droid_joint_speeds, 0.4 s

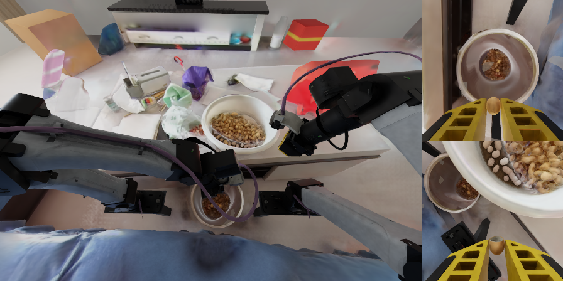R joints 8 53 59 -85 -15 -47, 136 -225 615, 15 28 -95, 83 -56 -3, 15. L joints -81 86 51 -37 -1 0, 49 -20 491, 6 -30 -95, -99 -16 -2, 14. Camera -81 -5 980, 55 1 -84, 1 -100 -1

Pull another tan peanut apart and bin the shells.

[0.01, 0.00, -0.01, 0.00, 0.00, -0.01, 0.86, -0.01, 0.00, 0.00, 0.00, -0.01, 0.00, 0.88]
